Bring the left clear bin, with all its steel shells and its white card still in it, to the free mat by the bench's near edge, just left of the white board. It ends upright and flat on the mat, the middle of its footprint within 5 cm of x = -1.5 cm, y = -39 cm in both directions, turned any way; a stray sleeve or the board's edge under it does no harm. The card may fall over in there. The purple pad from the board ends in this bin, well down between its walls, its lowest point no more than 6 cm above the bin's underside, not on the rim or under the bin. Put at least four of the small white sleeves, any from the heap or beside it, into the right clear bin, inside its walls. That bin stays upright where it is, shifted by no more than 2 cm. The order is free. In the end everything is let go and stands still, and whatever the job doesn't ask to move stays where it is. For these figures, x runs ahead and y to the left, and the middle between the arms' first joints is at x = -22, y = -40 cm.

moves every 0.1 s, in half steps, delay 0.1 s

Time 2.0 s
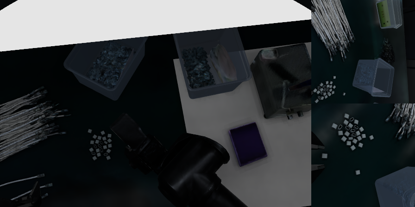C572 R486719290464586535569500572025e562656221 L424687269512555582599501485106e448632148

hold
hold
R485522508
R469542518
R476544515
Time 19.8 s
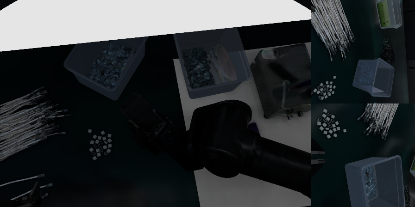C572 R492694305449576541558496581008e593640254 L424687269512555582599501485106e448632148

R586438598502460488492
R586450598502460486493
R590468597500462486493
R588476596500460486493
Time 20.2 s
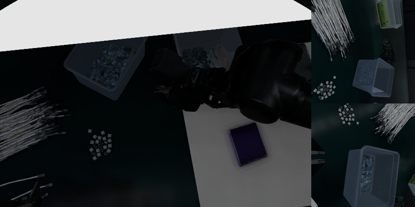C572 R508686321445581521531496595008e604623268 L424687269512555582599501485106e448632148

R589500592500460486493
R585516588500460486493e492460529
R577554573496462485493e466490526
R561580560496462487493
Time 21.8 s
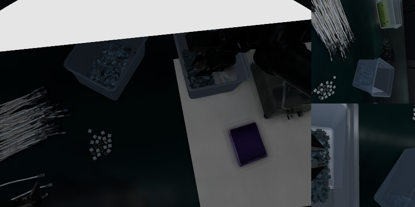C572 R532716343456589492481500598019e581621278 L424687269512555582599501485106e448632148

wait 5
R500468498
R498434498
R491398495502502502500
R482380486
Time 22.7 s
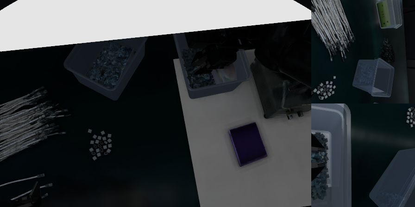C572 R530705342456589492482501598019e589617279 L424687269512555582599501485106e448632148

R454394464501502504500
R435414445
R415458424499500504500e511512489
R408486419499502504500e492532487
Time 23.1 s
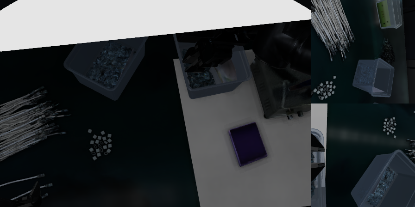C572 R519688333454589494484499599019e598613278 L424687269512555582599501485106e448632148

R405520409497502504500
R403532407497500504500
R407544409497500504500
R408550413497502504500
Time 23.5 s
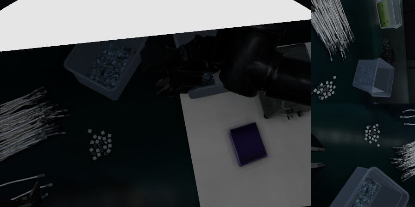C572 R501694317453588496487498599019e592621276 L424687269512555582599501485106e448632148

R410558414
R412564414
R416568416496500501500
R418570417e431558459
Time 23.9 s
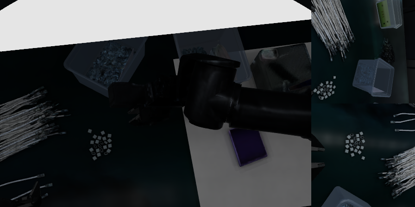C572 R483705301451587496488498599019e580630271 L424687269512555582599501485106e448632148

R424566421496502501500e433554455
R424562419496502501500
R447546443
R463532457
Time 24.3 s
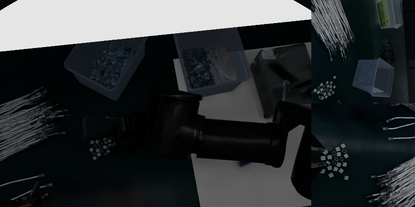C572 R469717288450587495488499599019e569638265 L424687269512555582599501485106e448632148

R484518484
R495508491
hold
hold
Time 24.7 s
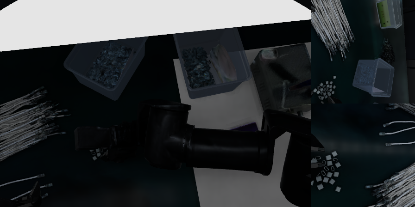C572 R467719286451587495489500599019e565640263 L424687269512555582599501485106e448632148

hold
R494518501
R484534500
R488538496
R495532495
R500520498
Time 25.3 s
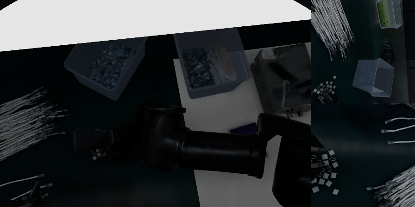C572 R465725286450587495489499599019e562640262 L424687269512555582599501485106e448632148

R500512498
R500504500500502502481
R500502500500502500481
R502502498498500500490
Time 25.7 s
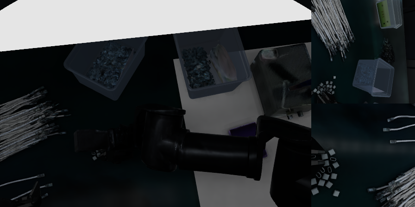C572 R465726286450587495489499599005e561641261 L424687269512555582599501485106e448632148

hold
hold
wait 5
R507468507
R515434512
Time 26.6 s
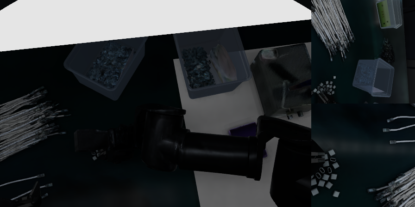C572 R466725285451587494489501599004e563640263 L424687269512555582599501485106e448632148

R537408543
R558402566504498501496
R576404583504498499496
R572400580
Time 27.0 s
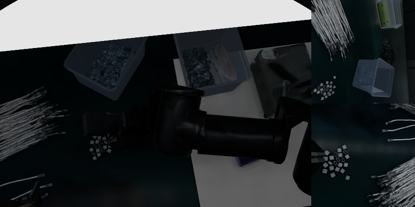C572 R476707295452587493488502599004e574634269 L424687269512555582599501485106e448632148

R578406585504498501496
R581412587
R587426592506498499496
R590436595504498499496
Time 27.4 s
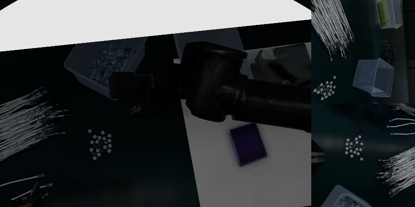C572 R493691310452587492486501599004e587623275 L424687269512555582599501485106e448632148

R596454597504498499496
R602468602504498497497
R606490601e530480500
R604504600504500497497e516490498
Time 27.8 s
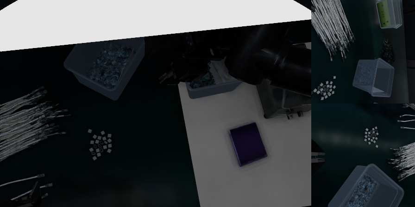C572 R512685329454588492482500598004e595616277 L424687269512555582599501485106e448632148

R594542587500500498497
R585570578
R558604552500500498497
R535626529501498496497
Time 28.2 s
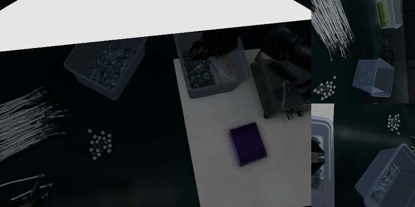C572 R530697345454589493482499598004e591617278 L424687269512555582599501485106e448632148

R509612505
R500586498
R492542497500500500514
R494516497498500500513
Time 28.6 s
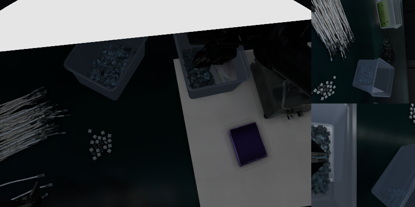C572 R531714346456589492481500598006e577622279 L424687269512555582599501485106e448632148

R496500501500500500511
R496498501e502502498
R494496501
hold
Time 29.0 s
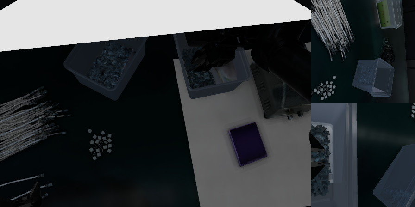C572 R531714346456589492481500598016e575623279 L424687269512555582599501485106e448632148

hold
hold
hold
hold
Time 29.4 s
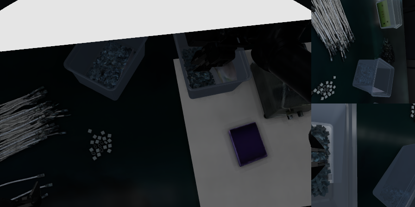C572 R531714346455589492481500598016e575623279 L424687269512555582599501485106e448632148

hold
hold
R505464491501514504500 L509502527496504499493
R512426483503530506500 L515504554492508497493
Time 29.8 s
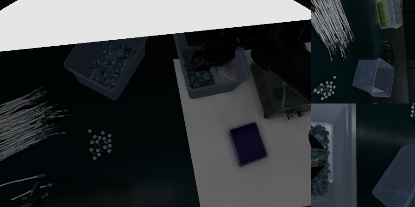C572 R530713346455589493484500599016e581623277 L425689270513558581599500485105e444634151

R526398469507544509510e677490444 L525496598492514497483e409548579
R530388458509554511510e660490430 L533498619490518497487e395554611
R535406446508558513521e631498420 L535498630488522498479
R540430441507556511517e600508416 L535498634488520496486
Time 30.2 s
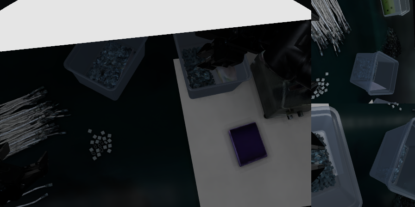C572 R534694341450585515520494598030e605623267 L431691290523565573596495474085e430642170

R543472437505552511530 L534494638490520497481
R537498436504552513522 L535498636488520496488
R548526426503552510530 L535498636488520496484
R551538420503552510520 L535496636488518496489
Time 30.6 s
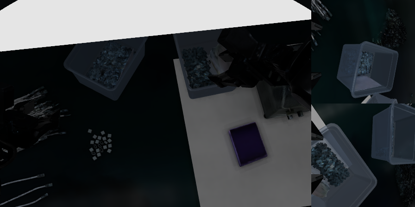C572 R542690331454579539556492582064e618627248 L438692315535570562592488462063e421647201

R557558407503552510525 L533496633488516496488
R560568399503552510516 L533496633488516498493
R562584393499548510518 L527496617490514499494
R563590391499546510511 L525494600494512499500
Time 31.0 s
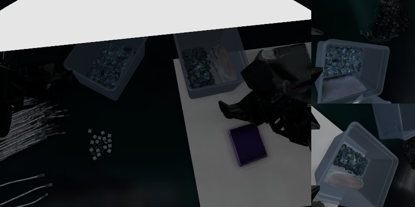C572 R554700316466573559583494555090e622632224 L445693339543575551586482453051e420643229

R560590393499546510513e487514367 L513496556496506499500
R558590397497544510508e474514374 L505494521
R545572417497534508508
R534554438497524504505
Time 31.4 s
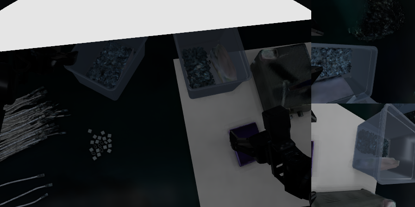C572 R564715298480570568596499529103e621634204 L446692346545575549585481451050e422638241

R518524470500512502500
R508512487
hold
hold
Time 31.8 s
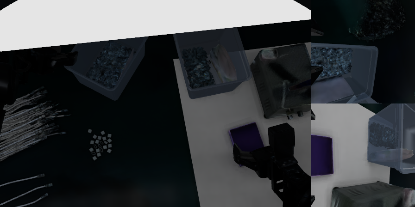C572 R567718295482570569597500524106e619635198 L446693346545575548585481451050e423638241

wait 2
R498524500 L510526515
R492546497500502500500 L518550531
R491554493 L527556540500500500494
R494546497 L527546544500500500494
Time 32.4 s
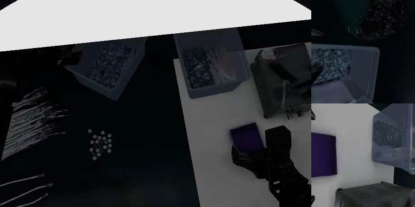C572 R566725294483570569597500524106e616637198 L449700351545575548585481451048e427637246

R498524502 L525530540500500500488
R498508502 L520518533500500500491
R498500502500500500460 L510506519500500500460
R498500500500500500460 L503500508500500500462
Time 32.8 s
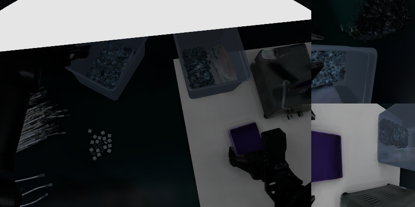C572 R566728294483570569597500523099e614639199 L453705357545575548585481451024e433635252

R500500500500500500466 L500500502500500500476
R500500500500500500485 L504500501500500500492
R500500498498500500489 L504498501500500500492
R500500498498500500489 L504498501500500500492
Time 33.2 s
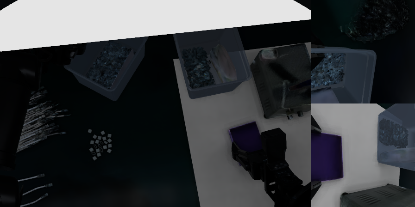C572 R566728294483570569597500523076e614639199 L452705357544576548585481452008e433634253

R500500500500500500489 L504500501
L504500501
hold
hold
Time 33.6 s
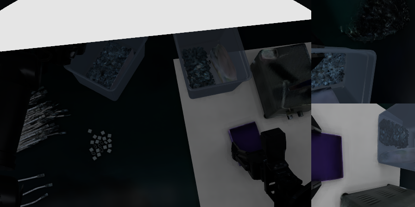C572 R566728294483570569597500523076e615638199 L452705357544576548585481452008e433635253

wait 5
R498470498496496497490 L507480491
R495440493495490495490 L511460481
R490434497495484493490 L520454452
R491452491491480493490 L523454430504498499492
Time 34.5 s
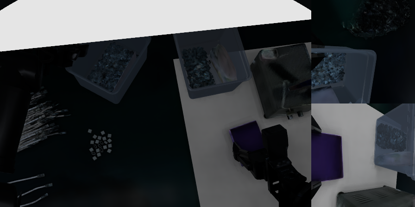C572 R565720293482574565596498529076e619635201 L455700352543577547586481452008e431638246

R489460492491480493490 L535474406
R490462497493482491490 L538492392502496498492
R490464497493482493490 L539498386
R490466497493482493490 L541496386502496498492
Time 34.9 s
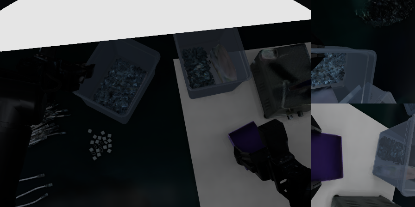C572 R563714290478580556590495542076e625630205 L462698331543576549587481454008e430648228

R490466499493482493490e513490524 L543494387
R488466498493482493490 L543496385500496498492e510522394
R488464498495484493490 L543498387
R488464498495484493490 L541496386502498500492
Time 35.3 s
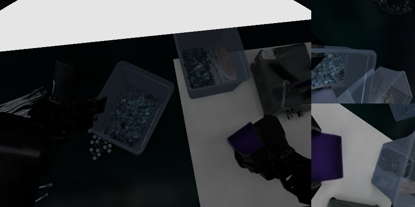C572 R561709288476585547584493554076e627628211 L471697309541576550588481456008e433653206

R488464498493482493490 L541498386502496500492
R488464498493482493490 L546498383
R486464498493482493490 L546498383500496498492
R484464496491480493490 L546496383
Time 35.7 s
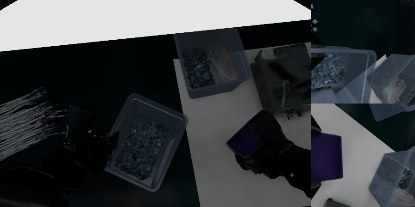C572 R560703286476589538576493564075e629627217 L478698286539576553590482459008e436651185

R480458495491478493490 L541512402e500464405
R478454497491476491490 L530530423498498498492
R469452494491474491490 L514538457
R458448495489472491490 L507540481
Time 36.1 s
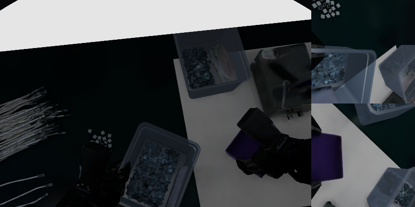C572 R557696282478594525564494577075e626628228 L484702271539576552590481461008e437646170

R441450492489474492490e466502606 L502520498502502500534
R430452495491474493490e469474629 L500504500502502500534e483496504
R422464492493480489490 L500502498500500500527
R406474496497484492490 L494504499500500502509
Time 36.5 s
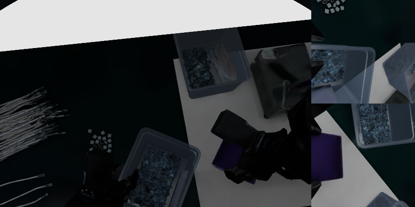C572 R545688277482597514550497587075e618629246 L485704271540575553590480460040e437645168

R384488481496488497490e423498597 L491478493
R382494478498490498490e422490589 L486454486
R388496477500490498490 L468426484502498502500
R384496475498492498490 L452414478501496504500
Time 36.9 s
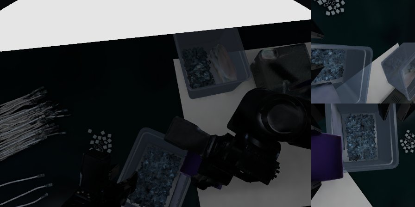C572 R523687273483598510545499589075e602629263 L483696268539575552590481460041e435643166

R385498471498494498490e399494559 L419436483507492509500
R387498473498492500490e400484555 L394464492508488513500
R417496483500492500490 L385486487504486515500
R441496488 L392484490506486513500e473452458
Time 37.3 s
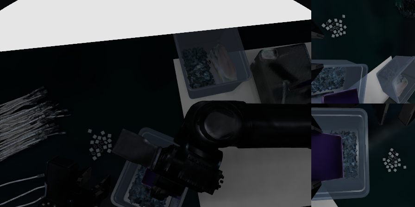C572 R502687267484598508541500591075e586628272 L465686266530575559593488466041e432637159

R471498492e472474527 L418490491505490511500e478462471
R489498494e490466529 L439494492501494510500
R501496506 L472496496
R501498504 L490498499
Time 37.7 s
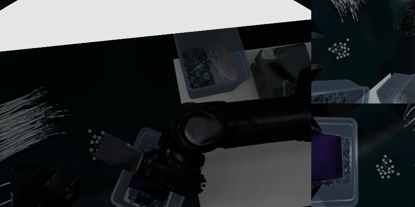C572 R498687267484598507541500591075e581625276 L452685265523575562596494471041e429632154

hold
hold
R494528501
R491560505
R494586499
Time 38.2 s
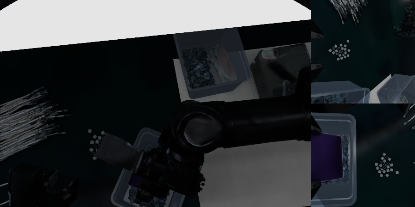C572 R497692268483598509541499591075e580627275 L453685265523575561595494471041e429631154

R499598494e487534474
R501594490
R501584490
R501566492
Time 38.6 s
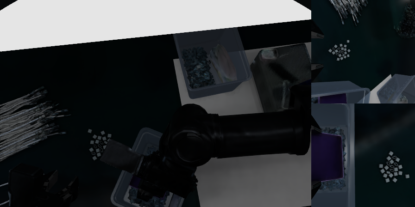C572 R497710268483598508541499591075e578632271 L453685265523575561595494471041e429631154

R501552492
R501528496498500498515
R501508496498500498515
R498500498498500500512
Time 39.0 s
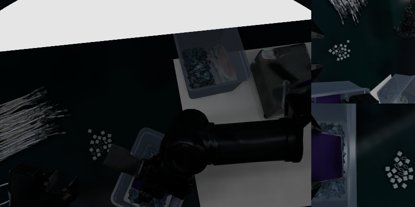C572 R497717267484598507541500591086e577634269 L453685265523576561595494471041e429631154

hold
hold
hold
hold
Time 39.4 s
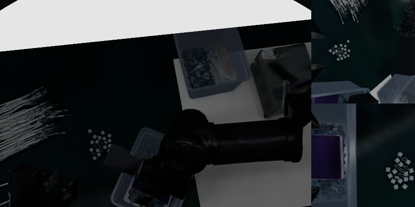C572 R497717267484598507541500591089e577634269 L452685265523576561595494471041e429631154

hold
hold
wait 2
R502472498
R504444497
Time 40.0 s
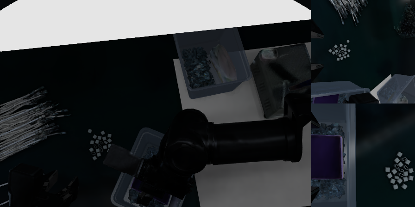C572 R498715267485599506541501591089e578633270 L452685265523576561595494471041e429631154

R514412502
R524396503503502504500
R556410517509508511500
R588434524512512516500
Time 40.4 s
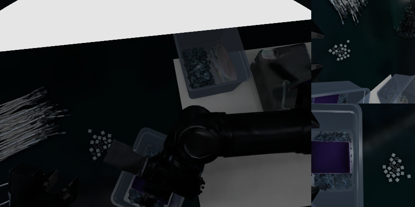C572 R502696267481598509542501591089e588629269 L452685265523576561595494471041e429631154

R611466529512518516500e647482439
R612484525512518518500e646478418
R593496514508516515500
R570496507505512509500
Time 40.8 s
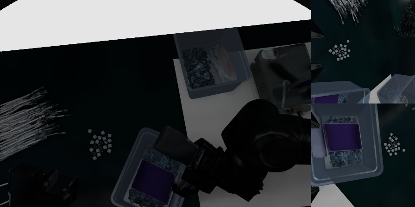C572 R522691273470593520552499585089e611625261 L452685265523576561595494471041e429631154

R536498501501506504500
R514500500
hold
hold
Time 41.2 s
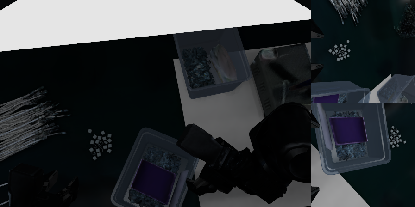C572 R526691273469593521555499584089e619621256 L452685265523576561595494471041e429631154

hold
hold
hold
hold
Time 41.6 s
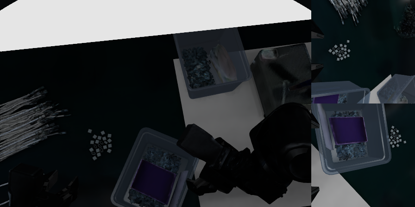C572 R526691273469593521555499584089e619621256 L452685265523576561595494471041e429631154

hold
hold
hold
hold
